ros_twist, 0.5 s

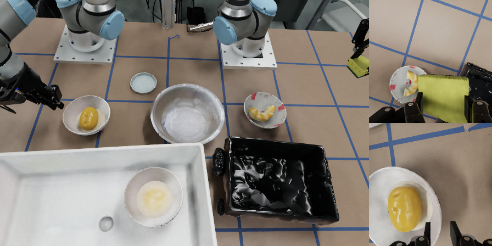R 412 -371 102, 2 31 -95, -8 -95 -31, 28. L 435 506 366, 0 0 -100, 94 35 0, 47. Camera 870 18 798, -50 6 -86, 1 100 6

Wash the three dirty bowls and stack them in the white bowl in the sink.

right_twist: {linear: {x: 0.001, y: 0.000, z: 0.001}, angular: {x: 0.00, y: 0.00, z: 0.00}}
right_gripper: {position: 0.028}
left_twist: {linear: {x: 0.000, y: 0.000, z: 0.000}, angular: {x: 0.00, y: 0.00, z: 0.00}}
left_gripper: {position: 0.007}
